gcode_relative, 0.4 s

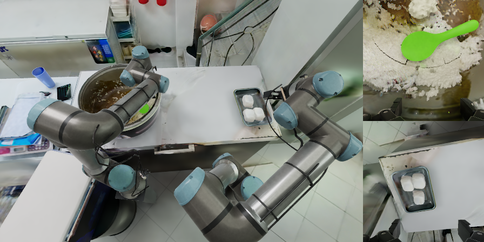R 372 -366 431, 47 -1 -88, 1 100 0, 87. L 532 245 189, 2 -10 -99, 98 18 0, 87. Camera -141 33 1090, 47 2 -88, 8 -100 2

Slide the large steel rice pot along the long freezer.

T2 G91 G1 X3.2 Y-18.1 Z1.3 A0.0 B0.0 C0.0 S87.6
